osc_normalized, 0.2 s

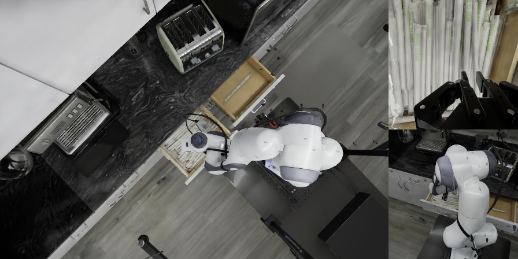R 339 279 -64, -6 2 -100, -99 -10 6, 21. Camera 342 318 1239, 7 -6 -100, -70 -72 0

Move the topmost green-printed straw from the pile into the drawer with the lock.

[0.000, 0.001, 0.003, 0.003, 0.002, 0.000, 0.52]
